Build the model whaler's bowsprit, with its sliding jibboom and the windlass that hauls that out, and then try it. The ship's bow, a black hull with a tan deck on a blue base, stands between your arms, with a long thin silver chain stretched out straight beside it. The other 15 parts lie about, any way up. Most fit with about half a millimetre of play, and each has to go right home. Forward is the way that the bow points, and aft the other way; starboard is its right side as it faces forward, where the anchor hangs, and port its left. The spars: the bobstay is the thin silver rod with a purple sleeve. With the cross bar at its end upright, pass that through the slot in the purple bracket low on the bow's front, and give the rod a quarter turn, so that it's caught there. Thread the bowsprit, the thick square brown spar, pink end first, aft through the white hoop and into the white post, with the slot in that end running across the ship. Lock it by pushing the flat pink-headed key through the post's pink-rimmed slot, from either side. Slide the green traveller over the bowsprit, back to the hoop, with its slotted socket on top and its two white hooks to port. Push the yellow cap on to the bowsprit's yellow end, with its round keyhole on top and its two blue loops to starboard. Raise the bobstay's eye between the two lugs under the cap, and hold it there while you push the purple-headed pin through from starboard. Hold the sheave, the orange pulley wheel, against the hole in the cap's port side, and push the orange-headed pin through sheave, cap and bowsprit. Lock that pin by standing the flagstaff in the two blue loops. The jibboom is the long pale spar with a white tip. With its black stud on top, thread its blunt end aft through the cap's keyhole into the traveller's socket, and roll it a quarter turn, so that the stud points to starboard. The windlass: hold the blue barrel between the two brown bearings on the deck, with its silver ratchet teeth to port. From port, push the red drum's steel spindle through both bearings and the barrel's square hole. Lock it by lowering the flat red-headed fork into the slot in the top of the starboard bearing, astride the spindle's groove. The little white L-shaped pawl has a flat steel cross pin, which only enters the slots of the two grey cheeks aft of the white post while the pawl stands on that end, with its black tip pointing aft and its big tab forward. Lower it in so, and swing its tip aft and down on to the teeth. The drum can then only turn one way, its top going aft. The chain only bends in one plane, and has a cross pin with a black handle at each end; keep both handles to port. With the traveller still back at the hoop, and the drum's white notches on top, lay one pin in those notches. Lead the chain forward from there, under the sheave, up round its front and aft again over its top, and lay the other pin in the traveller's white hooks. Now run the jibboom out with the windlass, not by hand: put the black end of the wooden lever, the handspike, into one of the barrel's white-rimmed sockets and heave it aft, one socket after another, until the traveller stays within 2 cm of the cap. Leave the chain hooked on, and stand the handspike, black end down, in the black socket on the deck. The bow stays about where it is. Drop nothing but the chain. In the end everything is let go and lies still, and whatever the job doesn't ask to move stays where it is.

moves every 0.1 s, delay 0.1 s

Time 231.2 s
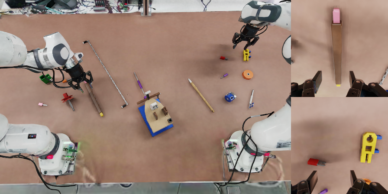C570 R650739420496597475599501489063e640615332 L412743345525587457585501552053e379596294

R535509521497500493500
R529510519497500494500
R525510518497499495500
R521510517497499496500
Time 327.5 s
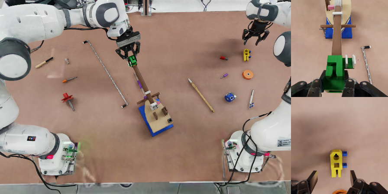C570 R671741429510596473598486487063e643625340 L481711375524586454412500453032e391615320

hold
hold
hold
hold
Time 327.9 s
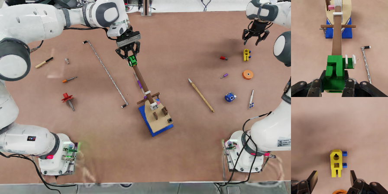C570 R671741429510596473598486487063e643625340 L481710375524586455412500453032e391614320

L499501500
L499501500499500499490
L500501499
L501502498
L501502497
L502502496
L503502495
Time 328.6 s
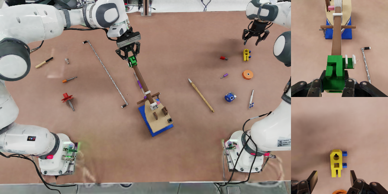C570 R671741429510596473598486487063e643625340 L481711374524585454412500453032e391614320

L503501495
L503501494
L504500493
L503500494
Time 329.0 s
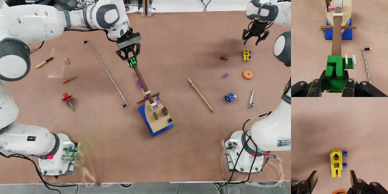C570 R671741429510596473598486487063e643625340 L482711374525585454412500452032e391614320

L503500495
L502500497
L502500498
L501499498
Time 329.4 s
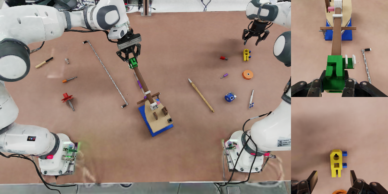C570 R671741429510596473598486487063e643625340 L482712373525585454412500453032e391614319

hold
hold
hold
hold
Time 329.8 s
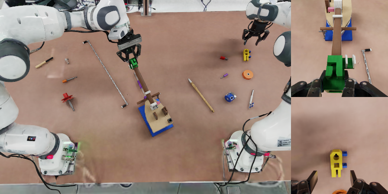C570 R671741429510596473598486487063e643625340 L483712372525585454412500453032e391613319

hold
L502501497
L504502492
L505503488
L506504486
L504502490
L504502491
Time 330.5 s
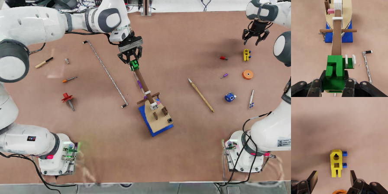C570 R671741429510596473598486487063e643625340 L484712369525585454412500453032e391613318

L503502492
L504502491
L504502491
L505502491
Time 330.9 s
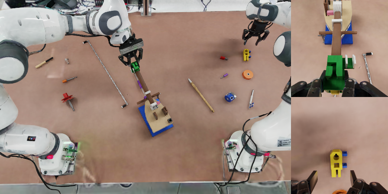C570 R671741429510596473598486487063e643625340 L485713367525585454412501453032e391612317

L505502490
L504502492
L503501494
L503501495
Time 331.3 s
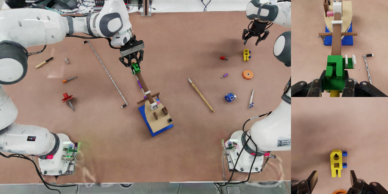C570 R671741429510596473598486487063e643625340 L486714365525585454412501453032e391611317

L502500496
L502500497
L502500498
L501500498
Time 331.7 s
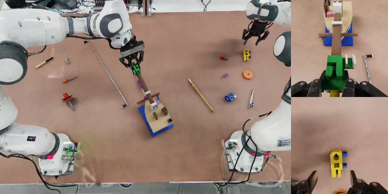C570 R671741429510596473598486487063e643625340 L487714364525585454412500453032e391611316

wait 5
L502501496
L504502492
L506503488
L507504486
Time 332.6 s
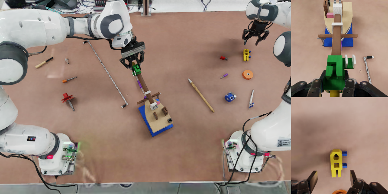C570 R671741429510596473598486487063e643625340 L488714362525585454412500453032e392611316

L506504487
L505503489
L504502491
L504502493
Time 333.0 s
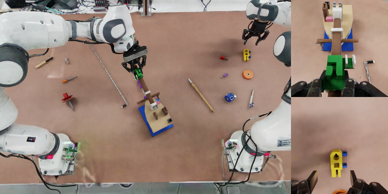C570 R671741429510596473598486487063e643625340 L490716357524585453412500453032e393610315

L503501494
L503501494
L503501494
L503501494
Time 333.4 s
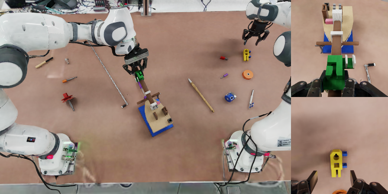C570 R671741429510596473598486487063e643625340 L491716355525585453412500453032e393610314

L502501496
L501500498
hold
L500499502
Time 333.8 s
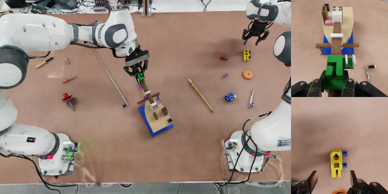C570 R671741429510596473598486487063e643625340 L492717353525585454412500453032e393609314

L500499502
L500499502
L500499502
L499499502
L499499502
L498499502
L498500502
L499500502
L499500502
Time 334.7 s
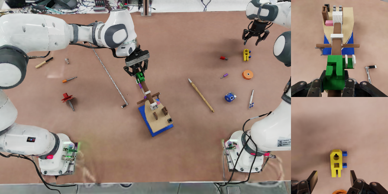C570 R671741429510596473598486487063e643625340 L492717354525585454412500453032e393609313

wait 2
L501501498
L503502494
L505503490
L506504487
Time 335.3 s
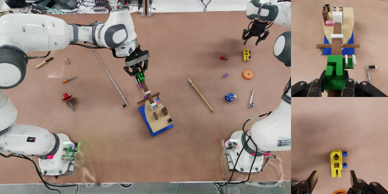C570 R671741429510596473598486487063e643625340 L493717353525585454412501453032e393609313

L507505484
L507505483
L507505483
L507505484
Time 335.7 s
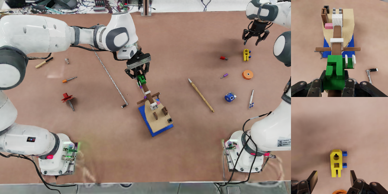C570 R671741429510596473598486487063e643625340 L494718350525585454412501453032e393609313

L508505484
L508505484
L509504483
L508504484
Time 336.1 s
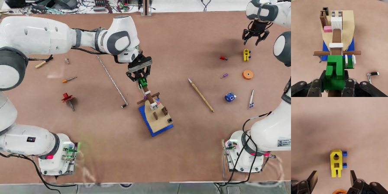C570 R671741429510596473598486487063e643625340 L496719346525585454412501453032e394609312

L507503486
L507503487
L506503488
L507503487
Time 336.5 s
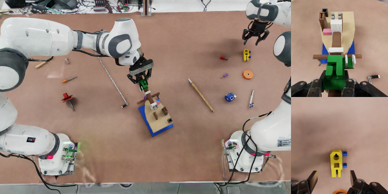C570 R671741429510596473598486487063e643625340 L498720344525586455412501453032e394608312

L507503487
L506503488
L505502490
L504501492
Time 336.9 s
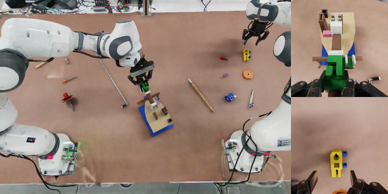C570 R671741429510596473598486487063e643625340 L498720342524586455411501454032e395608312

L504501492
L504501492
L504501493
L502501496
hold
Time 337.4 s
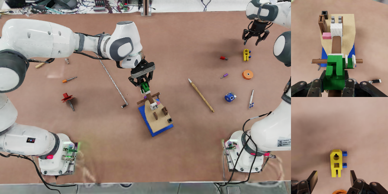C570 R671741429510596473598486487063e643625340 L499721341525585454412500453032e395608311

hold
hold
hold
hold
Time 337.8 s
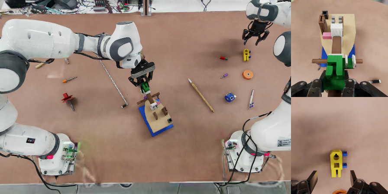C570 R671741429510596473598486487063e643625340 L499721341525586455412500452032e396608311

hold
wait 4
L501500499499501499516
L501500499499501499516
L501500499499501499516
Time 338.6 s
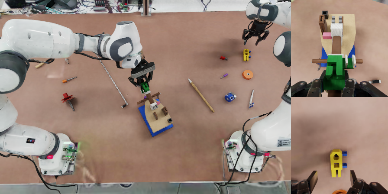C570 R671741429510596473598486487063e643625340 L499721340525585454412500452039e396608311

L500501500500501500509
L497501505
L497501506
L497501506
L497501506
L497501506
L497501505
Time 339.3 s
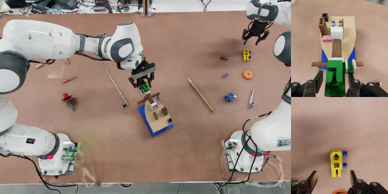C570 R671741429510596473598486487063e643625340 L500720339525585454412500453048e396608310

L498501504
L499501503
L499501502
hold
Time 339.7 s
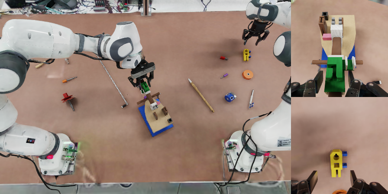C570 R671741429510596473598486487063e643625340 L499721340525585454412500453048e396608311

hold
hold
hold
R503514496 L500496502
R505529492 L499493503
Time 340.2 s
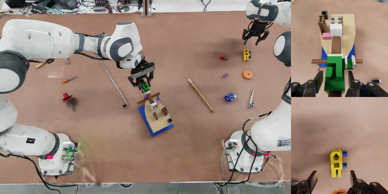C570 R671741429510596472598486487063e643625340 L499721340525585454412500453048e396608311

R506533491 L499492504
R506537492 L498489506
R506538494 L497487506
R506534497 L496485506
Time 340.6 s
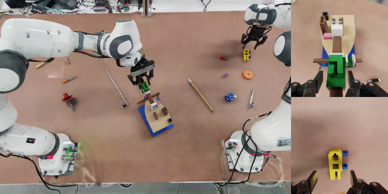C570 R671748425509595472598487487063e643626341 L499718342525585454412500453048e395608311

R505530499 L495484507
R505524502 L493479507500497499500
R504520503 L490475508500495499500
R504516504 L487470507499493498500
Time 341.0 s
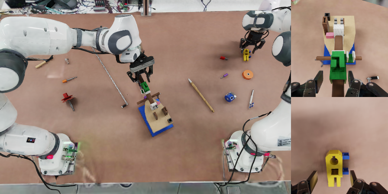C570 R672755423509595472598486487063e643627342 L498715345525585454412500452048e394607311

R504514505 L487466506498491498500
R503512505 L482461504498488497500
R503510506 L477458503498486496500
R503510506 L479468499499489497500
